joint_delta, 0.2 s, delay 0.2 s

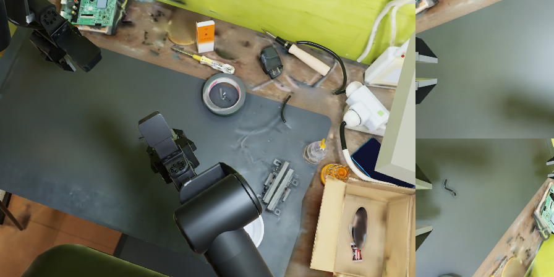R joints -8 -3 52 -113 -4 70 -2, 326 143 71, 44 50 -74, 79 -61 6, 44. L joints -73 71 -95 -93 -6 6 -65, 419 402 105, -1 -1 -100, -95 31 0, 20. Camera 157 -23 873, 25 10 -96, 36 -93 0

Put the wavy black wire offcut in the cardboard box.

R503533495574427435427501 L500500500500500500500501
